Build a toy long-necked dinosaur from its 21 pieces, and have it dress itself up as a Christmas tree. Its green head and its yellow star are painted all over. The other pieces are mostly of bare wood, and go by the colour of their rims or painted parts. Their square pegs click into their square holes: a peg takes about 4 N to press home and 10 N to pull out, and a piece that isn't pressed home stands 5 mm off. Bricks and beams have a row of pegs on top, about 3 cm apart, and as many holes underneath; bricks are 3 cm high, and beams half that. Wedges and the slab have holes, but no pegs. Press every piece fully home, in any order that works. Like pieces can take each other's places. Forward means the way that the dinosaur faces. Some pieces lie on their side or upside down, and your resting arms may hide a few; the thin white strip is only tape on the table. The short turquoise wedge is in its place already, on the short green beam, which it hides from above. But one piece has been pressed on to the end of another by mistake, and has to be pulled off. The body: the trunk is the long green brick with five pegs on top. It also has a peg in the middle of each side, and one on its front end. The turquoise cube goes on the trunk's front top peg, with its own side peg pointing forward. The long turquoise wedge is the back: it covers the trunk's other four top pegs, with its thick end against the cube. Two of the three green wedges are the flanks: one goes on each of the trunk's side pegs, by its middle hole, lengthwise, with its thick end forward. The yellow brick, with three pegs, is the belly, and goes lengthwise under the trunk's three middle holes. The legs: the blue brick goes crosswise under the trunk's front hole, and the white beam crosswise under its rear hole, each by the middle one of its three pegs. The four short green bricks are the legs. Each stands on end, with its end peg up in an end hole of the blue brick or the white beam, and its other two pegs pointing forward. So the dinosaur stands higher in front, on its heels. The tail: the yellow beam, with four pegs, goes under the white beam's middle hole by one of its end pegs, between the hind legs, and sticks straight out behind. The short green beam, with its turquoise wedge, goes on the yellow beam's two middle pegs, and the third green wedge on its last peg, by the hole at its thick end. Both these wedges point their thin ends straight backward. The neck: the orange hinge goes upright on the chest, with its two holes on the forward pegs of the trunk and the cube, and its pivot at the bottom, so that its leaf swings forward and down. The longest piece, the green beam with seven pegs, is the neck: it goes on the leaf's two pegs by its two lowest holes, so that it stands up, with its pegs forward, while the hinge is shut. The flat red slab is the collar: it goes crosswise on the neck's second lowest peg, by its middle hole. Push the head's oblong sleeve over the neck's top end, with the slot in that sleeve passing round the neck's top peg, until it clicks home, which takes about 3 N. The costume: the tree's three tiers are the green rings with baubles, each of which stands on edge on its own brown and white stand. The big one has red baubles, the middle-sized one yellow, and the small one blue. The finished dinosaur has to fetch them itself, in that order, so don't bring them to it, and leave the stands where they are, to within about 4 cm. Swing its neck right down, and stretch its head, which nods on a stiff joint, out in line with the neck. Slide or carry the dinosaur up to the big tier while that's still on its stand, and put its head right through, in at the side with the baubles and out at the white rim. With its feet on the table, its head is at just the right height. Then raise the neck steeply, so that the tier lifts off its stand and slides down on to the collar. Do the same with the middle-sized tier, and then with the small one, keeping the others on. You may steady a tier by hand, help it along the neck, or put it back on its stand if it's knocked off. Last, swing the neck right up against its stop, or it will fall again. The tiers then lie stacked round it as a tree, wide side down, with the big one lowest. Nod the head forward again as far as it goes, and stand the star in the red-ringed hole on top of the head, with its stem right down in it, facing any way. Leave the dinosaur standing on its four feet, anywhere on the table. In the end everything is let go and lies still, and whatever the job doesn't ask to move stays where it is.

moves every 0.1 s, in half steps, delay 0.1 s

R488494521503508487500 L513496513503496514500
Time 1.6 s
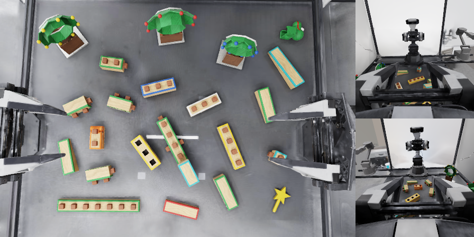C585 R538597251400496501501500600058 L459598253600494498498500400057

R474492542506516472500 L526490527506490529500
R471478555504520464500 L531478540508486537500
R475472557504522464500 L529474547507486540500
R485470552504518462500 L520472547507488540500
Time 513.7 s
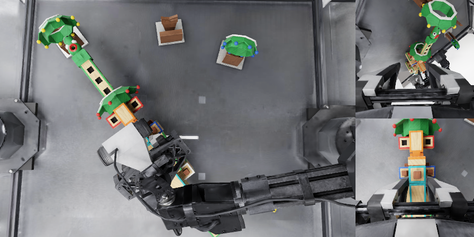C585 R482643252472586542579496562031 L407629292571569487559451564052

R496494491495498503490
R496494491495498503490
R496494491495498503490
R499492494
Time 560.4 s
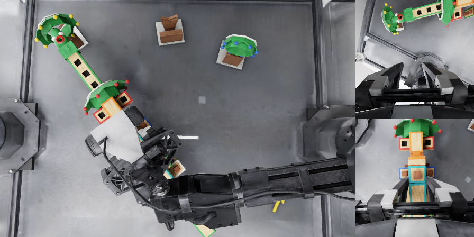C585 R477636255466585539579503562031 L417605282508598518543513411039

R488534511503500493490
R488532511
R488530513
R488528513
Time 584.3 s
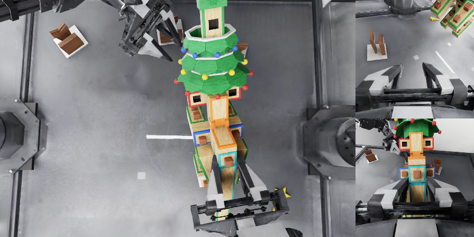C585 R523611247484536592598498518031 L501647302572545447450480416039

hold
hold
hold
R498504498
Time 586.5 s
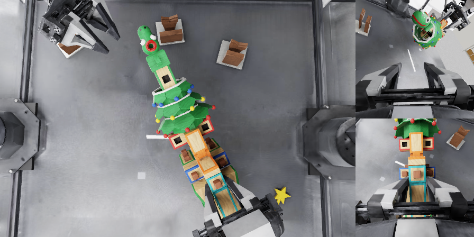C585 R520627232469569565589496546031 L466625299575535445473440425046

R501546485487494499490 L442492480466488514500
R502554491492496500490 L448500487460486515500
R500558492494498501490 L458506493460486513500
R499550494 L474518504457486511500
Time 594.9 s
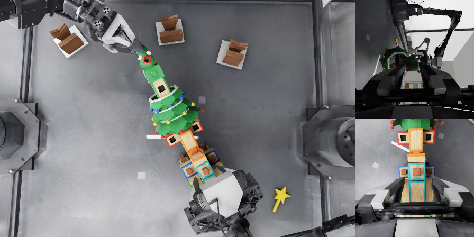C585 R519644233474582551588497548051 L485628295585509447507400493025

R536442459488502501500 L526412449
R532452468486502501500 L523430454
R547468471480504500500 L524438452
R561480472475506497500 L526442451
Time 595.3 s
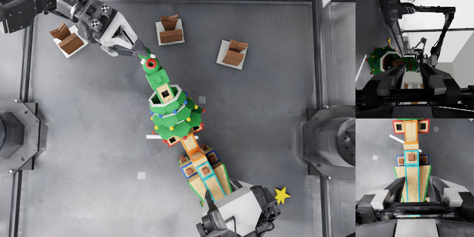C585 R526638227477586546588499547051 L489616289585510448507401493025

R575488469470508494500 L529438447
R580504472472508492488 L530444442
R579516477472508492488 L531446438
R578522475470508492492 L531448436
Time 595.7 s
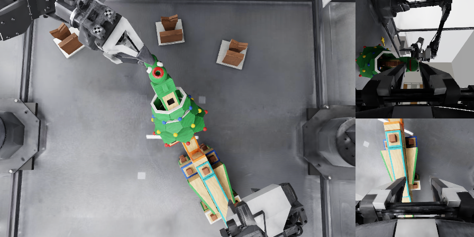C585 R539640223483593533590502543041 L493607281585509448507400493025

R551514483478506494500 L523464454
R548522483480506494500 L524468452
R556534484480508492500 L527470447
R566542482478510493500 L531464438
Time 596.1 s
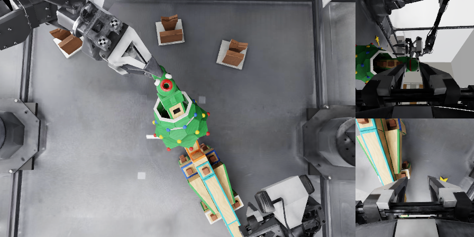C585 R549645220488597522592502538040 L497602275585509448506400493025

R548530485482508494500 L523474448
R546534488484508493500 L523480448
R553544490482512494500 L525482445500502498490
R561552487480514492500 L530480438
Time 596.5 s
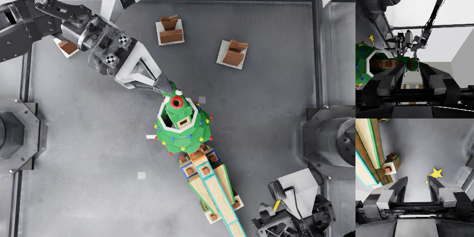C585 R559652218493599513595502532040 L501597267585508448506400494025

R545536490485510495500 L522486450
R543540493487510495500 L521490456500502498490
R550548493486514493500 L521494456
R556554496486514491500 L522492452
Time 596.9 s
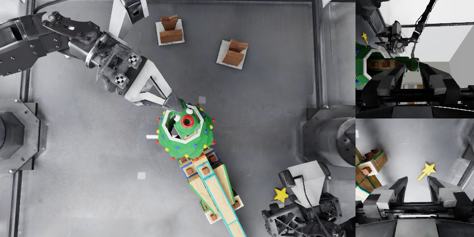C585 R566659217497600506597502526040 L504595261585507447505400495025

R542556497488512492500 L524496452500502498490
R528554498493508495500 L523496454
R518550500495506497500 L520498459
R516542500497504497500 L517500466500502500490
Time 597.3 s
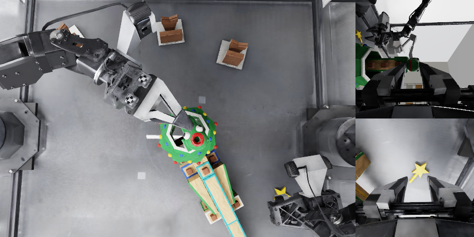C585 R573669217499600499598501519040 L508594253585505447504400496025

R510526500 L516502470
R508514498 L516502472500502498490
R506508499 L515504474
R506506501 L513502475
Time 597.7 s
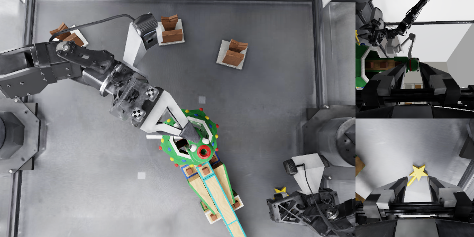C585 R574672217499600498598501519040 L510594250585504447504400498025

R504506501 L511502477
R504504501 L511502477
R502504500 L512504479
L510506481
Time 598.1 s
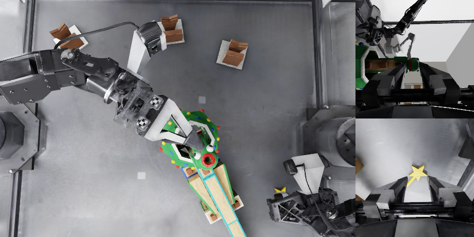C585 R574672217500600498598500518040 L511593247585504447503400498025

L508502488
L504504491
L504504491
L503504493
L503504493
L503502495
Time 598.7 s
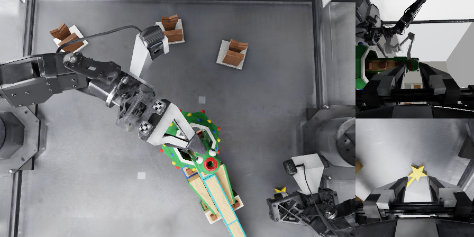C585 R574672217501600499598500518040 L512593246585504447503400498025

L501502496
L501502496
L501502496
L502504498
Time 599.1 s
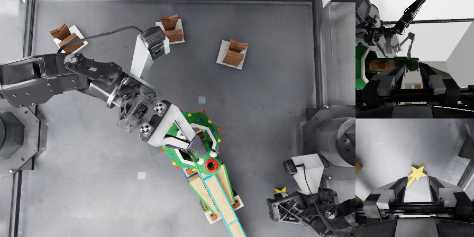C585 R574672216501600499598500518040 L512593246585504447503400497025

L499502496
hold
L499504496
L500504498
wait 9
R500508500
R500514500
R502520502
R502522502
R500520500
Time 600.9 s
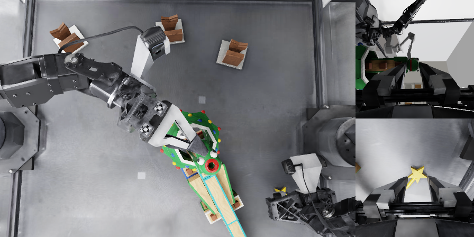C585 R575675217501600498598499518040 L512593246585504447503400497025

R500518502
R498514500 L500504498
R500514502
R500516502
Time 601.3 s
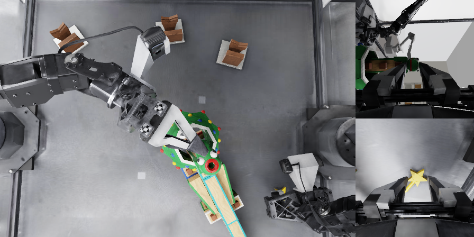C585 R575678217501600498598499519040 L512593246585504447503400497025

R500516502
R500508500
L500504498
hold
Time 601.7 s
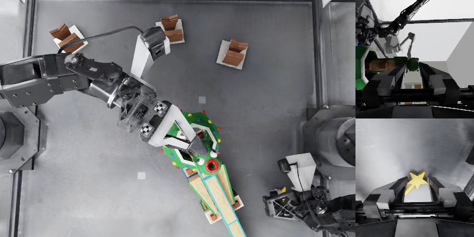C585 R575680217501600498598500519040 L512593246585504447503400497025

hold
hold
hold
R498500500500500500495
R500500502500500498495
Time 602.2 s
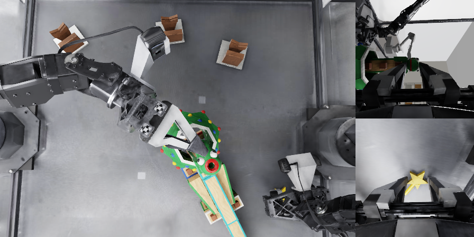C585 R575680217501600499598500518038 L512593246585504447503400497025

R500500500500500500495
R500500500500500500495
R500500502500500500495
R500500500500500500495
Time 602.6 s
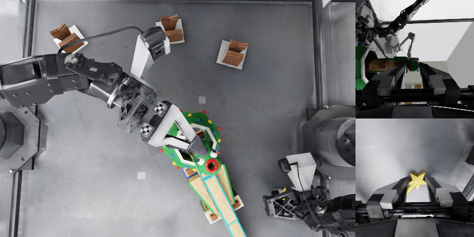C585 R575680217501600499598499518031 L512593246585504447503400497025

R500500500500500500495
R500500500500500500495
R500500500500500500495
R500500500500500500495
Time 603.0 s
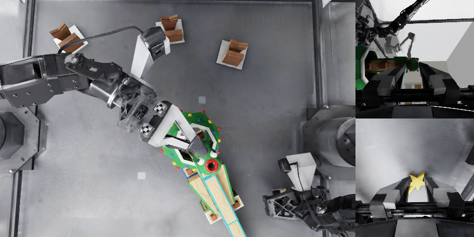C585 R575680217501600499598499518026 L512593246585504447503400497025

R500500500500500500495
R500500500500500500495
R500500500500500500508
hold
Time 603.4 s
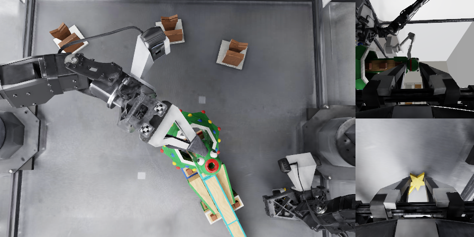C585 R575680217501600499598499518025 L512593246585504447503400497025

hold
hold
R500472500
R500442500
R489424498506494501500
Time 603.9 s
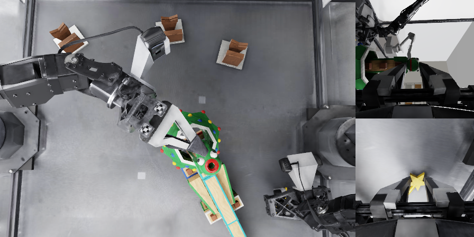C585 R575678217502600500598498518025 L512593246585504447503400497025

R479420496511488504500
R468414503522480506500
R458408505528476508500
R451402511535478511500
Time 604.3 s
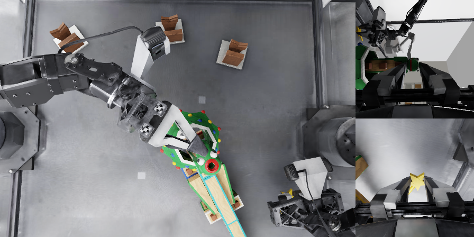C585 R572663219501599512596496526025 L512593246585504447503400497025

R446396514538480514500
R444398514538478514500
R444404514540478514500
R446406514539478512500
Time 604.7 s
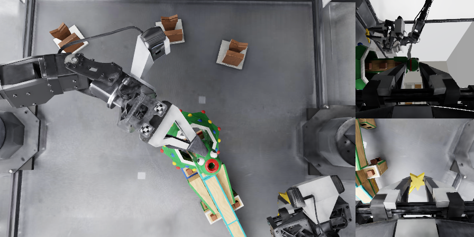C585 R563647223492593535593494537025 L512593246585504447503400497025

R446408514539476512500
R446406514539476512500
R445406512539478512500
R445404512539478512500
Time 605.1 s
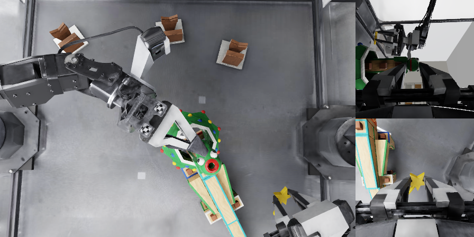C585 R554632226482582555587487548025 L512593246585504447503400497025

R446404514540478514500
R446404514538478514500
R446404514538478514500
R448404513538476514500
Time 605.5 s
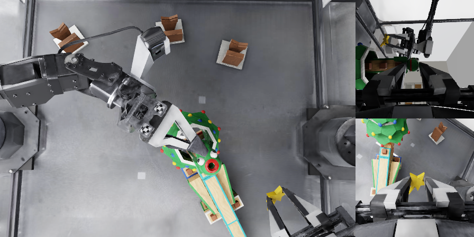C585 R546619228471567568581479555025 L512593246585504447503400497025

R447402512538476514500
R447400512538478514500 L500504498
R447400512538478516500
R448398513538478516500
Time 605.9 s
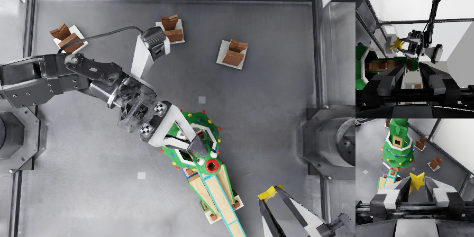C585 R537604231458548577573467560025 L512593246585504447502400497025

R448398515538478516500
R446396516538478516500
R449394519537480519500
R451392521535478519500
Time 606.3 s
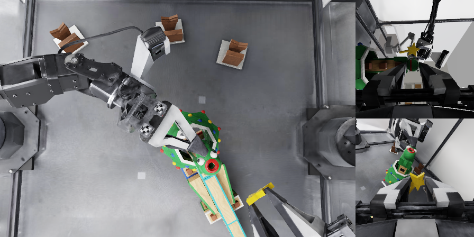C585 R528590232444526579565454561025 L512593246585504447502400497025

R454388522535478519500
R452388525535478519500
R452392525537478519500
R462408523530480516500
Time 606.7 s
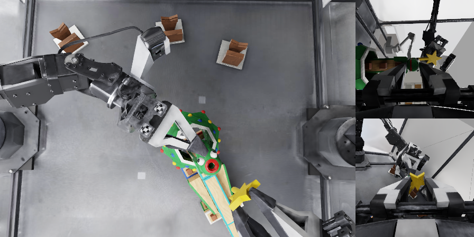C585 R518575234432504573559444558025 L512593246585504447502400497025

R474424520525484513500
R487456515519490510500
R492484512512492510500
R500490510506496509500
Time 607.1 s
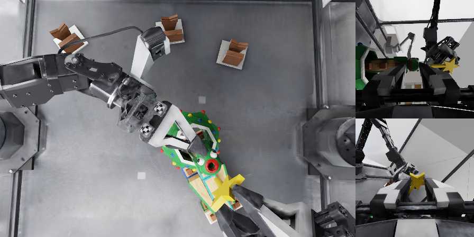C585 R512568236426491566556436554025 L512593246585504447502400497025

R504492509500498508500
R506492509498500509500
R506494511498500509500
R506496509498500509500
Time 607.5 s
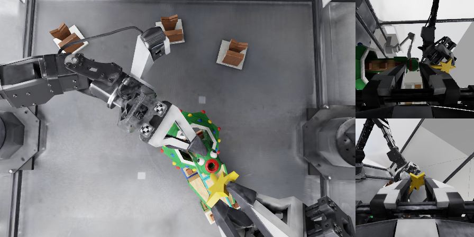C585 R512571236425489565555436554025 L512593246585504447502400497025

R506496509497500507500
R504496507497500507500
R503492505497500507500
R504486507497500507500
